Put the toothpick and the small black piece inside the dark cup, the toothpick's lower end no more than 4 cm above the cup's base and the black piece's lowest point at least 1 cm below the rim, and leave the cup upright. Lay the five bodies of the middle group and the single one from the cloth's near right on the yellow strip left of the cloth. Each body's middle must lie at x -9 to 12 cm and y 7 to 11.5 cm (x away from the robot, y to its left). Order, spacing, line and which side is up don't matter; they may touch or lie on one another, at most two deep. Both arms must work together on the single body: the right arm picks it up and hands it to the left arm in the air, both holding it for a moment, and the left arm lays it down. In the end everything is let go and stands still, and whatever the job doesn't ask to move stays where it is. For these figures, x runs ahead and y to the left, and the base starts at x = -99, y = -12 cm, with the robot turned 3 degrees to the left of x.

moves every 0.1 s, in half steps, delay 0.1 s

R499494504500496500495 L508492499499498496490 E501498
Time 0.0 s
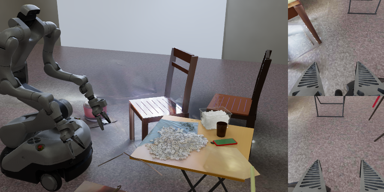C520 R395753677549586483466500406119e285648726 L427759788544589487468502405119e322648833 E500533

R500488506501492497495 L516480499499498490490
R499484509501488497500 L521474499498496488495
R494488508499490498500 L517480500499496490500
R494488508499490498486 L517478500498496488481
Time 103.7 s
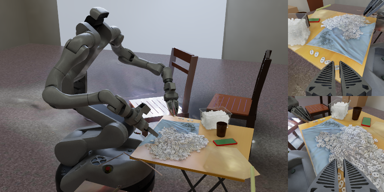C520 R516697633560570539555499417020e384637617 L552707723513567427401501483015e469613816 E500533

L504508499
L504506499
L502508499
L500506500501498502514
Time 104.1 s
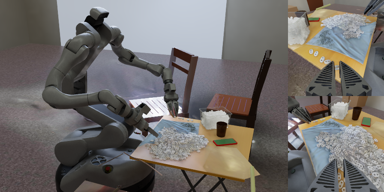C520 R516697633560570539555499417020e384637617 L552708722513567427401501483015e469614815 E500533

L500504500501498502507
L500502500
hold
hold
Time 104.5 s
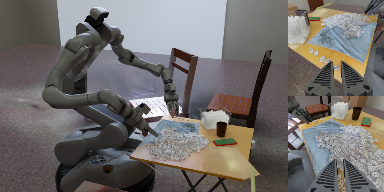C520 R516697633560570539555499417020e384637617 L553708723513568427402500482022e469614815 E500533

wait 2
L499494498
L500488500
L500482500498500501512
L498480501498500501512
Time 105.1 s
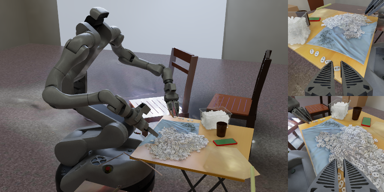C520 R516697633560570539555499417020e384637617 L553707722514567427402501482027e469614815 E500533

L496488500500502500507
L494496500
L496498501
L496500501
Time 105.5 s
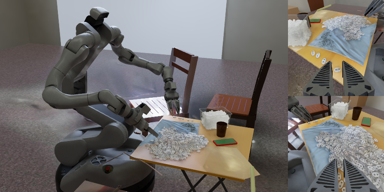C520 R516697633560570539555499417020e384637618 L553705722513567427402501483033e469613816 E500533

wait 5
R495508510503498497500e490502512
R480526531507500491500e461506551
R460540547511504485500e436506586
R457538544511504489500e439500581
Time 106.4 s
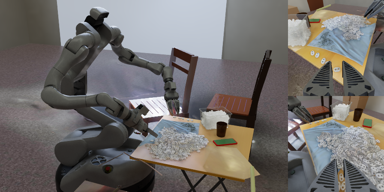C520 R514700637564565542555499417020e380637623 L553705723513567427402501483033e469613816 E500533

R472522523505504496500e469498542
R491506505
hold
hold
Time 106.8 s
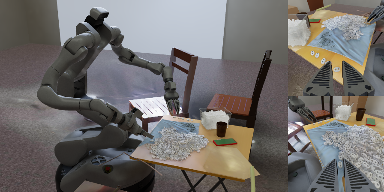C520 R510703640565563542554500416020e374637630 L553705723513567427402501483033e469613816 E500533

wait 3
R502506499
R503512497501498497500
R504516499
R503516503
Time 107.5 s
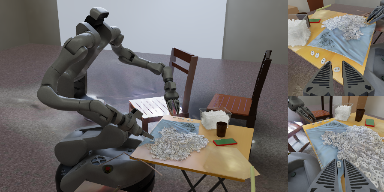C520 R511704639566562542554499416020e374637630 L553705722513567427402501483033e469613816 E500533

R504512505
R503512503
R503510501
R503508501
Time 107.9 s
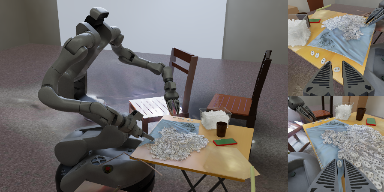C520 R511706640566562543555500416020e375638630 L553705722513567427402501483033e469613816 E500533

R505506502
R505504502
R505504502
R505504502
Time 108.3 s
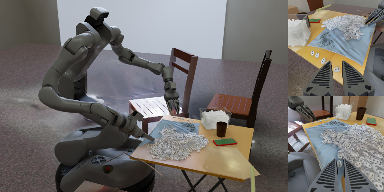C520 R511707640566562543555499416020e376638631 L553705722513567427402501483033e469613816 E500533

R505504502
R503506501
R500506500
R500506500
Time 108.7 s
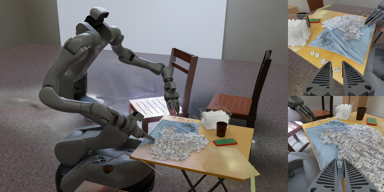C520 R512707641566562543555499416020e376638631 L553705722513567427402501483033e469613816 E500533

R500504500501500502495
R500504500501500502495
R501502502501500502495
R499504503501500502495
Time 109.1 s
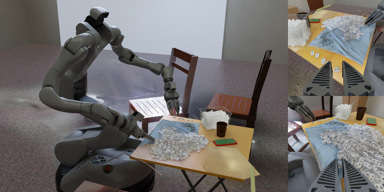C520 R512708641566562543554499416015e376639631 L553705722513567427402501483033e469613816 E500533

R500504500500500500495
R500502500500500500495
R500500500500500500495
R500500500500500500495
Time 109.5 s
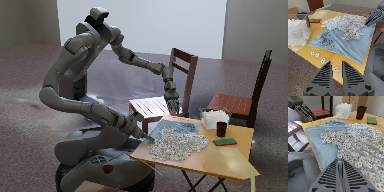C520 R512708641566562543554500416009e376639631 L553705722513567427402501483033e469613816 E500533

R500500500500500500495
R500500500500500500495
R500500500500500500495
R500494500500500500508
R500488500
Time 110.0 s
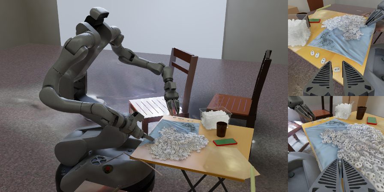C520 R512708641566562543554500416009e376639631 L553705722513567427402501483033e469613816 E500533

R500478500
R497472499
R496472501
R494484502
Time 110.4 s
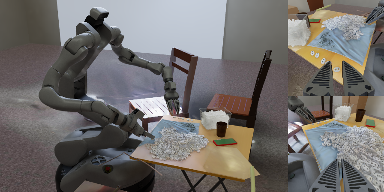C520 R513703640566562542554499416009e376638630 L553705722513567427402501483033e469613816 E500533

R494494502
R494500502
hold
hold
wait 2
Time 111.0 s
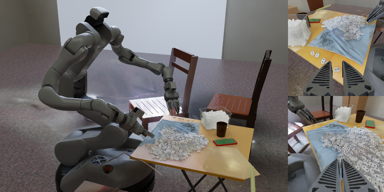C520 R512702641566562542554499416009e376638631 L553705722513567427402501483033e469613816 E500533

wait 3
R507502508510508503500e509508512
R528502534540522509500e532528539
R559492576574536515500e566548573
R587466628601536518500e597554598
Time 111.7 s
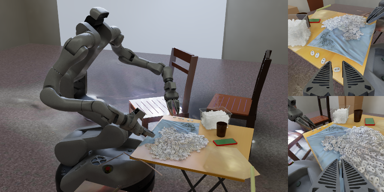C520 R516702648568554549542526413009e382642637 L553705722513567427402501483033e469613816 E500533

R600424663609526517500e612546605
R595396661598514510500e607528592
R566408614566506505500e575514562
R534454549529502502500e536504527
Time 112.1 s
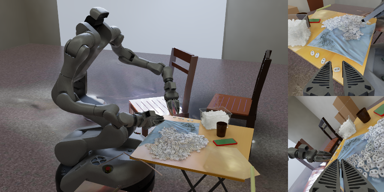C520 R531686677572522566528577443007e397648652 L553705722513567427402501483033e469613816 E500533

R513490512506500500500
R505502502
R504500500
R506498500
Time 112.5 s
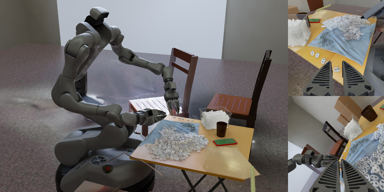C520 R532685678571521567528579446007e400649654 L553705722513567427402501483033e469613816 E500533

R504498500
hold
hold
hold
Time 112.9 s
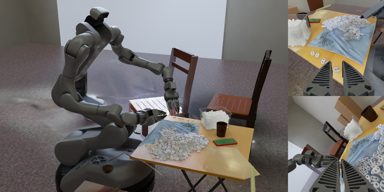C520 R533685678572520567528579446007e400649654 L553705722513567427402501483033e469613816 E500533

L494500489e496502500
L480496458498500494500e485504501
L460490421497502486500e472506504
L436478392496502482500e459508505
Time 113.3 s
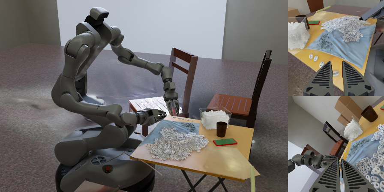C520 R533685678572520567528579446007e400649654 L550703714516566426402505483033e466613816 E500533

L422456378492502479500e453508505
L417434375488500479500e449506506
L422422389485498482500e453504505
L436426415486496486500e461502504
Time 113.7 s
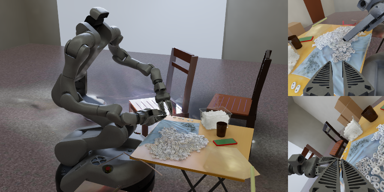C520 R533685678572520567528579446007e400649654 L535691690525556421403518482033e459614817 E500533

L462448450492496490500e474500504
L482478481e487500500
L497496497
hold
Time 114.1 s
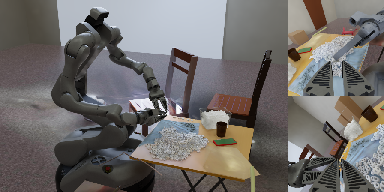C520 R533685678572520567528579446007e400649654 L530684684528552419404521480033e455614818 E500533

L504502500
L504502500
hold
hold
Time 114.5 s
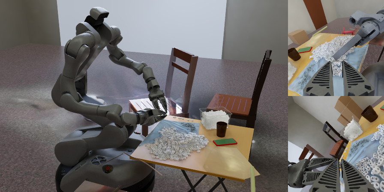C520 R533685678572520567528579446007e400649654 L530685684528553420404521480033e455615817 E500533

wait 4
L501502497
L502506495
L502506495
L506508498
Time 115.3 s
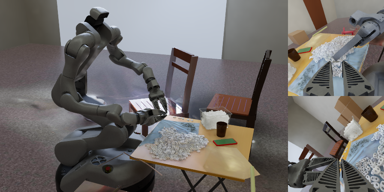C520 R533685678572520567528579446007e400649654 L530685683528552420404521480033e455615817 E500533

L504506499
L506506498
L503504497
L503504497
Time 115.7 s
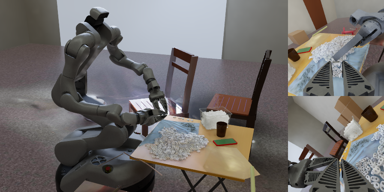C520 R533685678572520567528579446007e400649654 L531686682528552420404521480033e456616816 E500533

L503506497
L504506499
L506504498
L504504499
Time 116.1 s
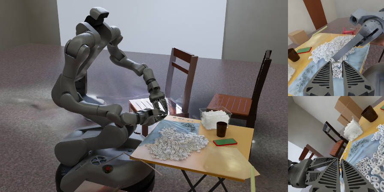C520 R533685678572520567528579446007e400649654 L531686681528552420404521480033e457617816 E500533

L504504499
L504504499
L504504499
L504506499
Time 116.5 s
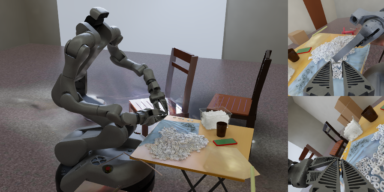C520 R533685678572520567528579446007e400649654 L531687680528552420404521480033e457618815 E500533

L504506499
L504506499
L502504499
L501502502498500501495
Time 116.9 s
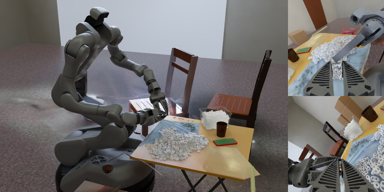C520 R533685678572520567528579446007e400649654 L531687680529552420404521480033e458618815 E500533

L501502502498500501495
L501502502500500500495
L498500501500500500495
L498500501500500500495
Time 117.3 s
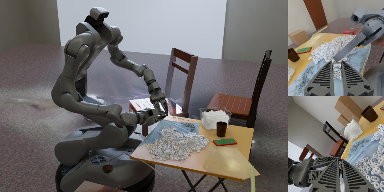C520 R533685678572520567528579446007e400649654 L532687680529552420404521479025e457618815 E500533

L500500500500500500495
L500500500500500500495
L500500500500500500495
L500500500500500500495
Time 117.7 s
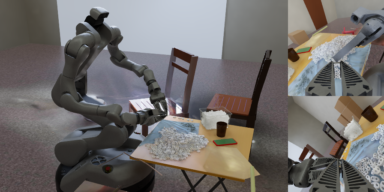C520 R533685678572520567528579446007e400649654 L532688680529552420404521479020e457618815 E500533

L500500500500500500495
L500500500500500500495
L500500500500500500508
hold
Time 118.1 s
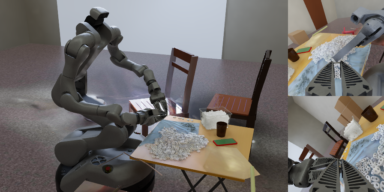C520 R533685678572520567528579446007e400649654 L532688680529552420404521479020e457618815 E500533

hold
hold
R500500500500500500517
R500500500500500500517
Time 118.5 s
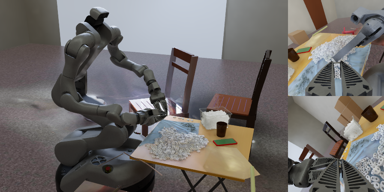C520 R533685678572520567528579446013e400649654 L532688680529552420404521479020e457618815 E500533

R500500500500500500511
hold
hold
hold
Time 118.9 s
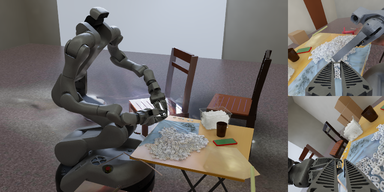C520 R533685678572520567528579446022e400649654 L532688680529552420404521479020e457618815 E500533

hold
R499496492
R498490484
R493486477
R486484480
R484486480
R488494490
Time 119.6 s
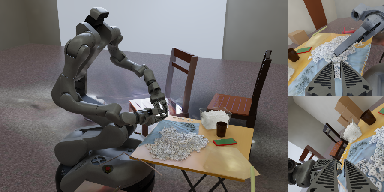C520 R532682673572520566529579445022e400649652 L532688680529552420404521479020e457618815 E500533

R485490493
R481482490
R480480486
R481484490
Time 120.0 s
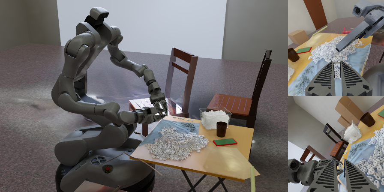C520 R530679671572520566529579445022e399649651 L532688680529552420404521479020e457618815 E500533

R485480495
R489476498
R491472499
R493476498
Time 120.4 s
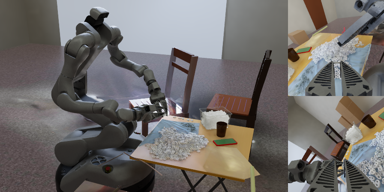C520 R529674670572520567529579445022e398649650 L532688680529552420404521479020e457618815 E500533

R494486500
R494498500
R496502501
R496502501
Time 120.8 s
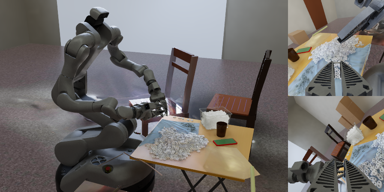C520 R528672670572520567529579446022e398649650 L532688680529552420404521479020e457618815 E500533

R496502501
R496502501
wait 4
L523516538495484508500e466504500
L568562647486444525500e392504502
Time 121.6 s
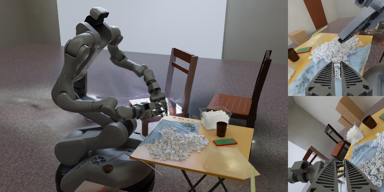C520 R528672670572520567528579446022e398649650 L534688682531551420405520476020e452618815 E500533

L575618771482410537500e328490499
L524600698489438528500e379488497
L486578649496458519500e417484495
L496530579497478508500e458490497
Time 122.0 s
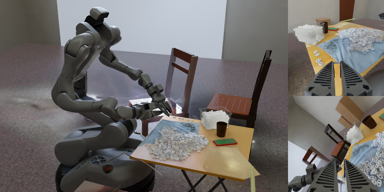C520 R528672670572520567529579446022e398649650 L545703721555552435423502437020e434617815 E500533

L493520539500490504500
L496502501
hold
hold
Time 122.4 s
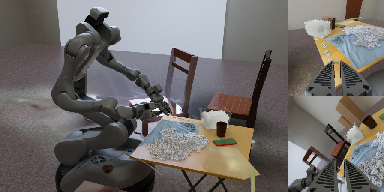C520 R528672670571520567529579446023e398649650 L544706726557553437426501433020e430616815 E500533

L499506496499498503500
L498512494
L500514496
L504510500
L504504500499500498514
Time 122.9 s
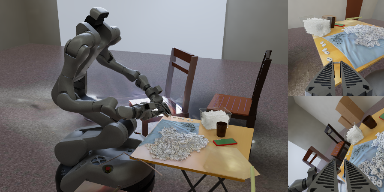C520 R528672670571520567529579446023e398649650 L544708726556554437426500433020e430617814 E500533

L503500501499500498512
L502500499500500500507
hold
hold
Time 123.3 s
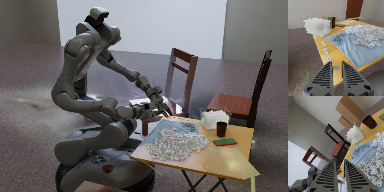C520 R528672670571520567529579446023e398649650 L544708726557554437426500433030e430617814 E500533

hold
hold
hold
L500494500
L500488500
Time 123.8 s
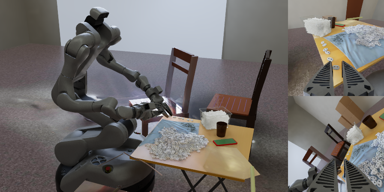C520 R528672670571520567529579446023e398649650 L544708725557553437426500433030e430617814 E500533

L497478503
L494474507
L492472507
L491480505
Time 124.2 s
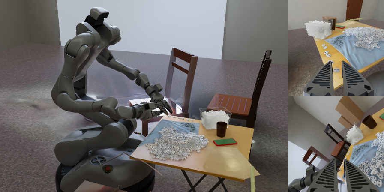C520 R528672670571520567529579446023e398649650 L544703727557553438426501433030e429615815 E500533

L489480504
L488476507
L488474507
L488476507
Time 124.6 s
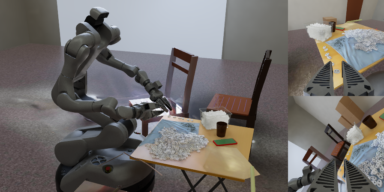C520 R528672670571520567529579446023e398649650 L543698728557553438426501433030e426612817 E500533

L488478507
L491488504
L494498500
hold
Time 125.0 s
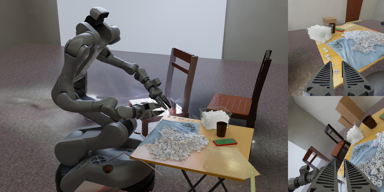C520 R528672670571520567529579446023e398649650 L542695729557554438426501433030e425609817 E500533

hold
hold
hold
hold
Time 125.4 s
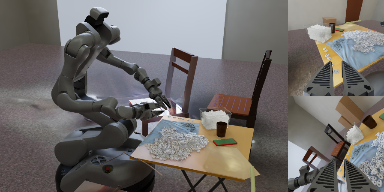C520 R528672670571520567529579446023e398649650 L542695729557554437426500433030e425609818 E500533

hold
hold
hold
hold
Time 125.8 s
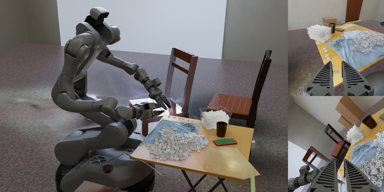C520 R528672670571520567529579446023e398649650 L541695729557554437426500433030e425609818 E500533

hold
hold
hold
hold
